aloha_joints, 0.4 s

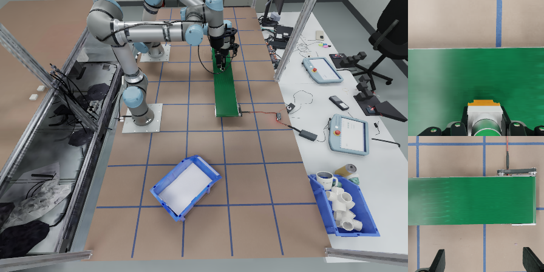R joints 93 -90 92 -99 -91 2, 517 -220 334, 12 0 -99, 0 -100 0, 89. L joints -109 -118 -89 -62 90 -20, 575 29 109, 0 0 -100, -1 -100 0, 37. Camera 426 -1114 1013, 0 51 -86, 100 -1 -1
[-1.902, -2.057, -1.548, -1.080, 1.578, -0.343, 0.41, 1.616, -1.575, 1.601, -1.725, -1.585, 0.040, 1.00]

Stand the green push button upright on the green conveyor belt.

[-1.913, -2.062, -1.544, -1.082, 1.579, -0.354, 0.24, 1.616, -1.575, 1.601, -1.725, -1.585, 0.040, 1.00]
